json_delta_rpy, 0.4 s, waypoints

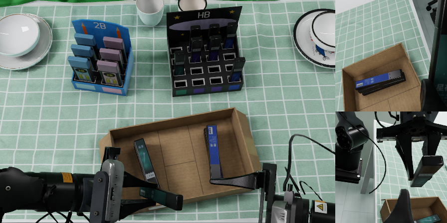R 95 -70 281, 18 95 -27, 94 -9 33, 64. L 122 40 227, 9 -85 -52, -94 9 -32, 22. Camera 4 -2 851, 39 2 -92, 1 -100 -1

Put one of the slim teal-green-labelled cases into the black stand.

{"right": {"position": {"x": 0.7, "y": 0.8, "z": -0.4}, "rotation": {"roll": 0.2, "pitch": 0.5, "yaw": 0.0}, "grip": 0.65}, "left": {"position": {"x": 0.8, "y": -4.3, "z": 2.5}, "rotation": {"roll": -1.4, "pitch": -0.3, "yaw": -0.3}, "grip": 0.00}}
